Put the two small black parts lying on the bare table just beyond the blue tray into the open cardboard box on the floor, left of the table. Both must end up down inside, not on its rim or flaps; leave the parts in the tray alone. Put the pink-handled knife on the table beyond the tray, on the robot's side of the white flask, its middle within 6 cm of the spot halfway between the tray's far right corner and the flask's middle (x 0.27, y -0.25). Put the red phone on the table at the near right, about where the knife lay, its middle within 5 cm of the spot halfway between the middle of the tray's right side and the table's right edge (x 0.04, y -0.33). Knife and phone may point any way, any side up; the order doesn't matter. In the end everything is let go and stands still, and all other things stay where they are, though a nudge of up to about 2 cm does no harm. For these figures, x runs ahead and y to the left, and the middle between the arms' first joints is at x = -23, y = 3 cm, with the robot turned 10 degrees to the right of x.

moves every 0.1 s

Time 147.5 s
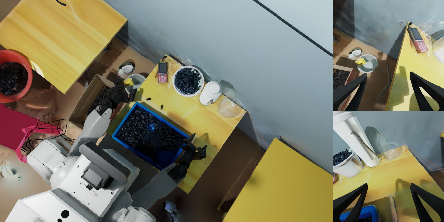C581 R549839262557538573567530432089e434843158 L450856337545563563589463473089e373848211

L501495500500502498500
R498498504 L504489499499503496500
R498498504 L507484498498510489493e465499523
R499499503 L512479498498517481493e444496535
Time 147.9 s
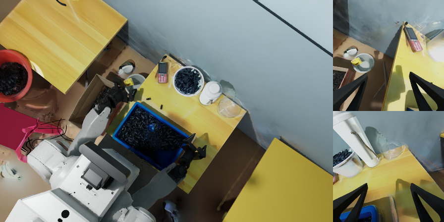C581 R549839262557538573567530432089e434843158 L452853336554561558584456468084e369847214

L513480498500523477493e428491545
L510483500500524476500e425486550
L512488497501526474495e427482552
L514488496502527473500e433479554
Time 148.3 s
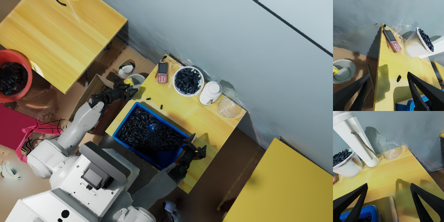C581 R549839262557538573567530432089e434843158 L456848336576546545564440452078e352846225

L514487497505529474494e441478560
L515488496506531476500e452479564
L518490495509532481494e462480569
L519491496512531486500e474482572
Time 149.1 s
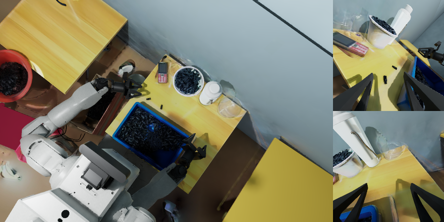C581 R549839262557538573567530432089e434843158 L469846330597519486498449414062e333833267

L513494501523523501495
L512494502523522499500
L511495501524521498500
L511495499524521497500
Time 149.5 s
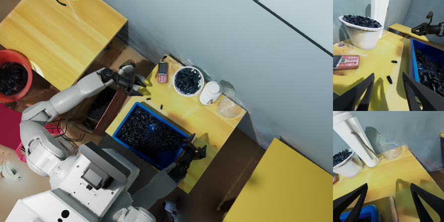C581 R549839262557538573567530432089e434843158 L473845329589527464469479407058e335827286

L510493499524521497494
L509493499524521497494
L508493499526521499494
L508494499527522501500
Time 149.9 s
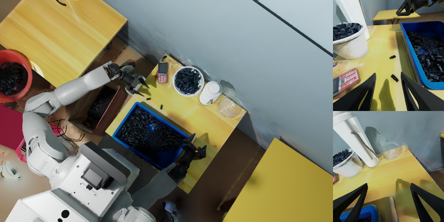C581 R549839262557538573567530432089e434843158 L475846328578539452445507417051e340823297

L507493498525520504500
L507492499523518505500
L505493498522516508500
L505494497520515510500
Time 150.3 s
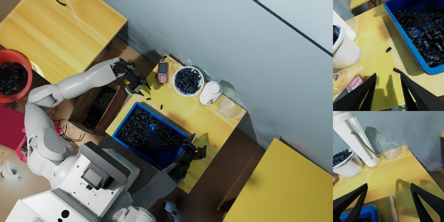C581 R549839262557538573567530432089e434843158 L476846327557566451422524442050e347817308

L505494497518515512500
L505493498517514513500
L506494498517513516500
L507496495517514517500
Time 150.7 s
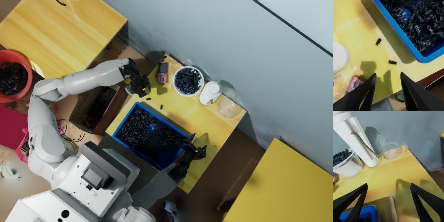C581 R549839262557538573567530432089e434843158 L475847327530587461408515464050e355812317

L508500494516513517500
L509503494514511515500e532480526
L508508495509507510500e521480522
L505514497507505508500e515482517
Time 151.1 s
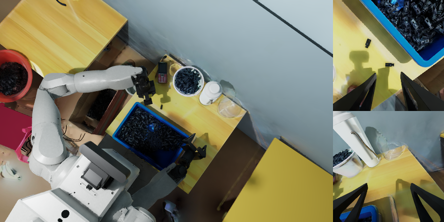C581 R549839262557538573567530432089e434843158 L477851323510595471403503477050e365808324

L503509502504502504500
L503502502
L502501499
L501501497e501493505
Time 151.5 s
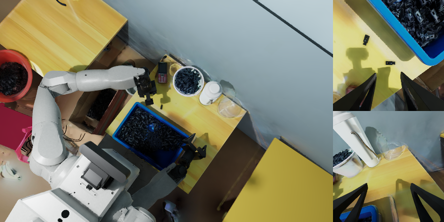C581 R549839262557538573567530432089e434843158 L477853325506597475402501478050e366805326

L501500497e501493505
L500499498
L503496500
L502498498
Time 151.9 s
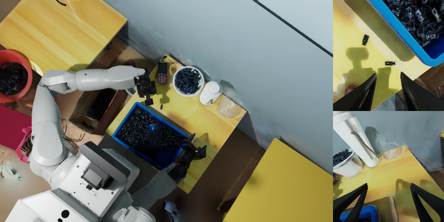C581 R549839262557538573567530432089e434843158 L477854325506597475402501479050e366804327

L501500497
hold
L500502498500501500494
L500505497500501500494
L500513494500501500492
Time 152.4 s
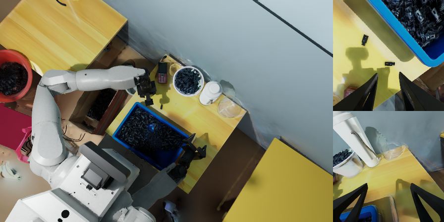C581 R549839262557538573567530432089e434843158 L477854325506597475402501479043e366804327

L500519492500501500495e500495503
L499522492e500494504
L497521494
L501510502
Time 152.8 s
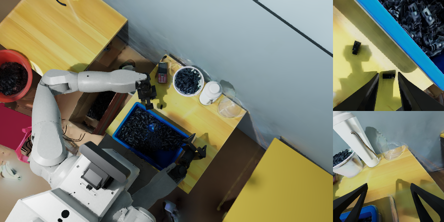C581 R549839262557538573567530432089e434843158 L477862320505597474402500480039e366804327

L501510501
L500508499
L499506499e501495504
L499504498500501500494e501494504
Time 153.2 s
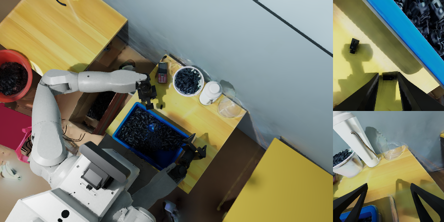C581 R549839262557538573567530432089e434843158 L477864321506597476402501480037e366804327

L500501500500501500494
L500501500500500500493
hold
hold
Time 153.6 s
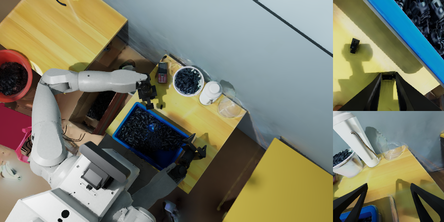C581 R549839262557538573567530432089e434843158 L478864321506597476402501480029e366803328

hold
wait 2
L500500500500500500494
L500500500500501500494
L500500500500501500489
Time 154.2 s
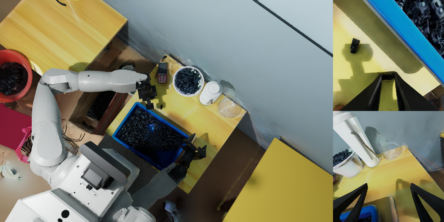C581 R549839262557538573567530432089e434843158 L478864321506597476402501480026e366803328

L500500500500500500489
L500500500500500500494
L500500500500500500494
L500494501500500500494
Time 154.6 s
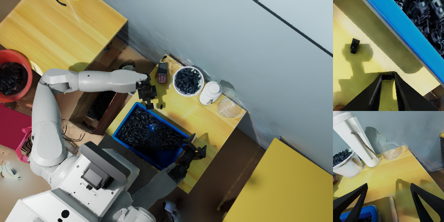C581 R549839262557538573567530432089e434843158 L478864321506597476402501480026e366803328

L500488502500500500505
L499477504
L500468506
L501469507e499481511
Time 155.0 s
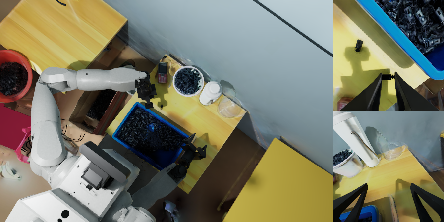C581 R549839262557538573567530432089e434843158 L477857322505597475402500481026e366800329

L501476506e499481511
L500487505
L501493503
hold
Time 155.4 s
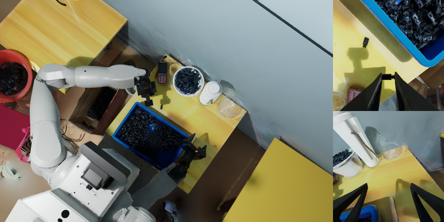C581 R549839262557538573567530432089e434843158 L477852324506597476402501480026e365795332

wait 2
L494495499501501501500
L488491499502502502500
L470485500505506504500
L456480501508508504500e468471505
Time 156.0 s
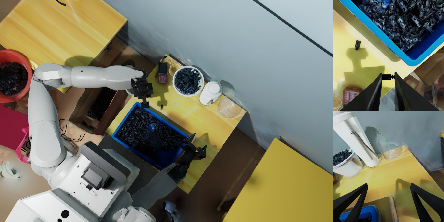C581 R549839262557538573567530432089e434843158 L472850321502597477401498484026e363794332

L445482502510510505500e458465502
L441486504510509505500
L442493503509509504500
L441500500507509505500
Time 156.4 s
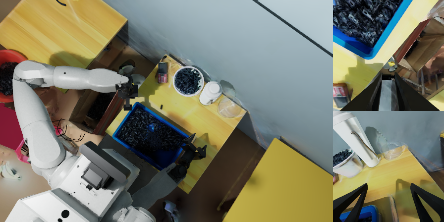C581 R549839262557538573567530432089e434843158 L448845321493599491400493499026e344781330

L439509499506510505500
L439515498506511504500
L441530497506511503500
L442543496505511502500
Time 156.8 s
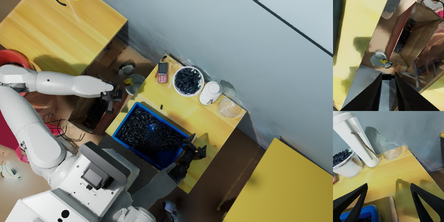C581 R549839262557538573567530432089e434843158 L426853321488599503402488514026e327774322

L445555495503512501500
L447559495503512500500
L449560496502511498500
L448560496502511498500
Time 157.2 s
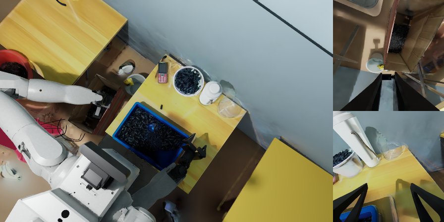C581 R549839262557538573567530432089e434843158 L408876319494599509405491530026e315772314

L447560497502511497500
L448560496501511496500
L454562497501510496500
L459564498501508497500
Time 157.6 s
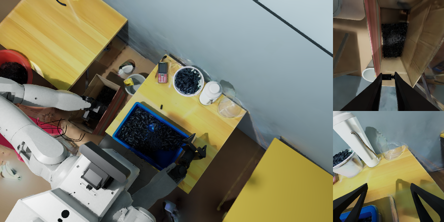C581 R549839262557538573567530432089e434843158 L389900318502599512410497544026e310771308

L472568499501505498500
L485570497e512543494
L495570497e516551492
L497577497e520557489
